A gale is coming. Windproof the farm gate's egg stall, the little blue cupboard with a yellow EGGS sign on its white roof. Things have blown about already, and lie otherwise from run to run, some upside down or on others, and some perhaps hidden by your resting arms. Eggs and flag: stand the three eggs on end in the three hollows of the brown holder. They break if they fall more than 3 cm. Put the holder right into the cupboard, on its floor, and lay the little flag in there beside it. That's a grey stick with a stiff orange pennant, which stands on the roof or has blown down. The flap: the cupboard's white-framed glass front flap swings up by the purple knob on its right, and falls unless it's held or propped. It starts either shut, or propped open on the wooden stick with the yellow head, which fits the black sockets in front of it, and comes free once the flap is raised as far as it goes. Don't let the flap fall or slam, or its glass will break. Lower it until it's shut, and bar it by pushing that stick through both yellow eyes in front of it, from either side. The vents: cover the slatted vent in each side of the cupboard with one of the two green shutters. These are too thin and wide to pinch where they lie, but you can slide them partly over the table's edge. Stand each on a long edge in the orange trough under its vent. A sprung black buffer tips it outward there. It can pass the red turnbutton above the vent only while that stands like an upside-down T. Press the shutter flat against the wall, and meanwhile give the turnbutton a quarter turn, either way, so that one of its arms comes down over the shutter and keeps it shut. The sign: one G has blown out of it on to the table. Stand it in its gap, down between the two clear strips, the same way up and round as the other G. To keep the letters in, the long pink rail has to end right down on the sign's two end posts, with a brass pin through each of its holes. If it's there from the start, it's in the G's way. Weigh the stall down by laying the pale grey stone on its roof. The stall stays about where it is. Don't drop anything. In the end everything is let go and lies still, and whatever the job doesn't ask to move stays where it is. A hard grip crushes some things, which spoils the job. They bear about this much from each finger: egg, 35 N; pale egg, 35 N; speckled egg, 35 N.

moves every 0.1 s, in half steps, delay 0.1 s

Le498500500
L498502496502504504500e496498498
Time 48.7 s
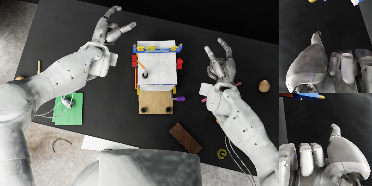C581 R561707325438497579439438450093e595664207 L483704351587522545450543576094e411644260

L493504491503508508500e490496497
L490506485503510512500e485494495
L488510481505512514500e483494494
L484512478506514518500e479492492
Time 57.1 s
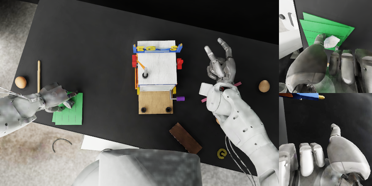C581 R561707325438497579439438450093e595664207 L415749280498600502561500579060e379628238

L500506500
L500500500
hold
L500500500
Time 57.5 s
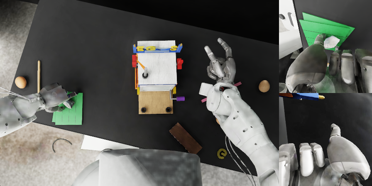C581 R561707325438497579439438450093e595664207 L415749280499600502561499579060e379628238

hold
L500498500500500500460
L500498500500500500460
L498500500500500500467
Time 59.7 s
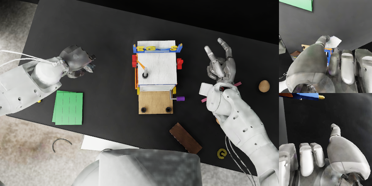C581 R561707325438497579439438450093e595664207 L445722316499599513549489587030e386626247

L672378587505486489490e573512563
L667374557499490490490e574506557
L652378535497494490490e574502551
L632388513495498490490e566498539
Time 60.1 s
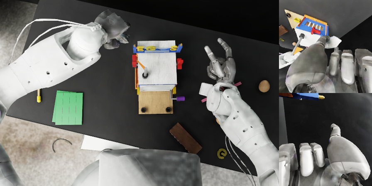C581 R561707325438497579439438450093e595664207 L477699332503599515539485591030e399628259

L606406499493500493490e557498530
L578430494495500494490e544498522
L546460493e525498511
L516486496e509498505
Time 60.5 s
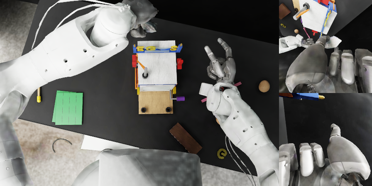C581 R561707325438497579439438450093e595664207 L501677333509599511537486592030e411628266

hold
hold
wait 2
L517546474496504504490e514522501
L557638408487510515490e544576498
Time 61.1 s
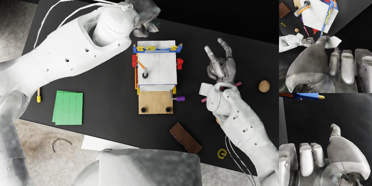C581 R561707325438497579439438450093e595664207 L503678332509599511538487592030e413630266

L585690349482514520490e565616485
L571646364485512514490e552596479
L530558439492506505490e523540488
L505510489
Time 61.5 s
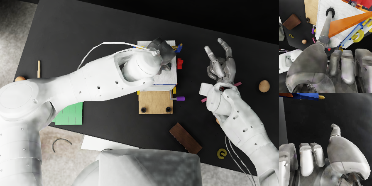C581 R561707325438497579439438450093e595664207 L515707309498600502545499589030e422646263

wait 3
L500502500
L500504500
L500506500
L500508500
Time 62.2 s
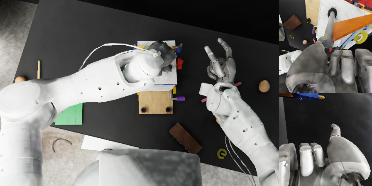C581 R561707325438497579439438450093e595664207 L516709308498600501546500589030e423647263

L500506500
L500506500
L500506500e501516492
L500508500e501518490
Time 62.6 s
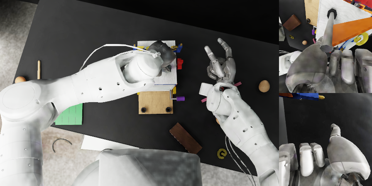C581 R561707325438497579439438450093e595664207 L516710308498600501546500589030e423648263

L500510498
L500506498
L500506500
L500506500
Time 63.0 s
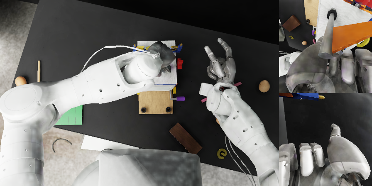C581 R561707325438497579439438450093e595664207 L515712308498600501546500589030e423650262

L502506500
L502506500
L500506500e501516492
L500506500e501518490
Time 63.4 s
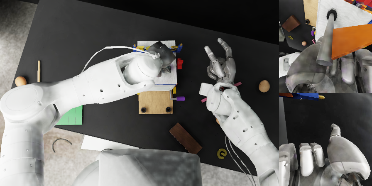C581 R561707325438497579439438450093e595664207 L516713308498600501546500589030e423651261

L500510496
L500506498
L500504500
L500506500
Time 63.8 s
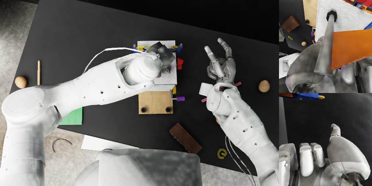C581 R561707325438497579439438450093e595664207 L515714308498600501546500589030e424653260

L500506500
L502504500
L502504500e503514492
L500506500e503516490
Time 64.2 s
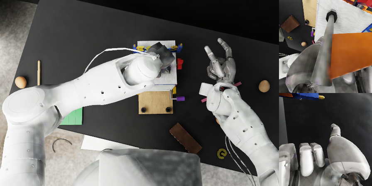C581 R561707325438497579439438450093e595664207 L516715308498600501546500589030e424653260

L500508498
L500504500
L500504500
L500500500
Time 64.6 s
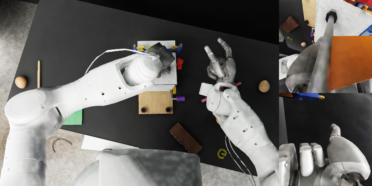C581 R561707325438497579439438450093e595664207 L516716308498600501546500589030e424655259

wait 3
L500500500500500500514
L500500500500500500512
L500498500500500500524
L500496500500500500517
L500474500500500500507
